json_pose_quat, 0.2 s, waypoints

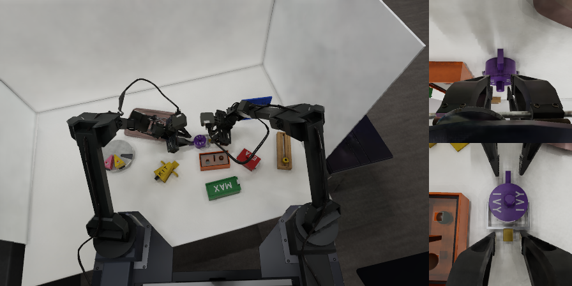R 388 -4 39, -4 53 -85, 100 8 0, 27. L 382 94 44, 5 -71 -70, 100 7 0, 25. Camera -118 6 942, 47 -2 -88, -5 -100 -1
{"right": {"position": [0.388, -0.004, 0.039], "rotation": [0.200, -0.653, -0.706, -0.187], "gripper": 0.027}, "left": {"position": [0.382, 0.094, 0.044], "rotation": [0.282, 0.628, 0.675, -0.264], "gripper": 0.025}}

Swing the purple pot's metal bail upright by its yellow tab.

{"right": {"position": [0.388, -0.004, 0.035], "rotation": [0.200, -0.653, -0.706, -0.188], "gripper": 0.021}, "left": {"position": [0.381, 0.093, 0.041], "gripper": 0.024}}
